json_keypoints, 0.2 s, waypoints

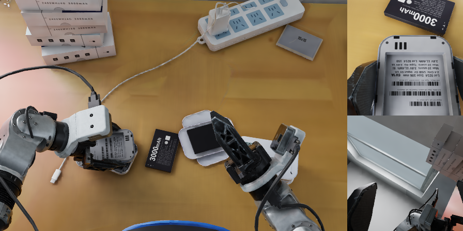R 301 -43 176, 68 61 41, 52 -1 -85, 72. L 311 122 25, 12 -75 -65, -98 -17 2, 63. Camera 42 8 739, 42 2 -91, 4 -100 0
{"right": {"points": [219.8, -116.4, 126.7, 276.9, -42.6, 215.2, 325.1, -43.2, 136.3]}, "left": {"points": [297.1, 211.7, 103.5, 270.5, 114.6, 26.2, 351.9, 128.8, 24.5]}}

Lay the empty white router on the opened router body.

{"right": {"points": [219.8, -116.2, 126.8, 277.0, -42.5, 215.2, 324.9, -43.0, 136.9]}, "left": {"points": [296.8, 211.2, 103.1, 275.9, 115.2, 25.6, 345.9, 127.5, 24.2]}}
